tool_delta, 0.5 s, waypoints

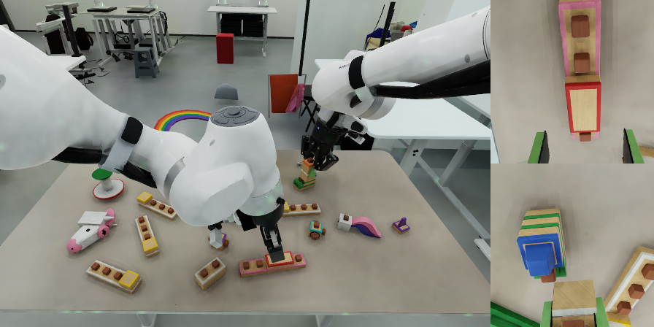R 202 497 606, -23 97 -11, 45 0 -89, 32. L 79 498 345, 25 97 5, -17 0 99, 53. Camera 584, 1 61 79, 100 -2 0

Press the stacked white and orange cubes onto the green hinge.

R501479501500500500468 L500500500500500500499
